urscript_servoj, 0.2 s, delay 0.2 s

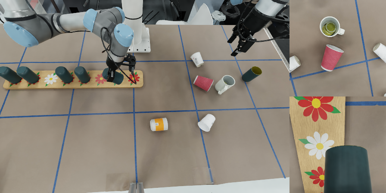R joints 31 -41 99 -128 102 -27, 422 -145 155, 0 -37 -93, 100 -1 0, 68. L joints -68 -95 -134 -73 -134 -116, 420 454 350, 8 -11 -99, 97 -21 10, 88. Camera 856 3 810, -41 7 -91, 6 100 5
servoj([0.5346, -0.7222, 1.7318, -2.2366, 1.7750, -0.4787]) # right
rq_move(56) # right
servoj([-1.1938, -1.6620, -2.3469, -1.2724, -2.3419, -2.0184]) # left
rq_move(0) # left

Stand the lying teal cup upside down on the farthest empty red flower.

servoj([0.5242, -0.7102, 1.7478, -2.3130, 1.7480, -0.4789]) # right
rq_move(175) # right
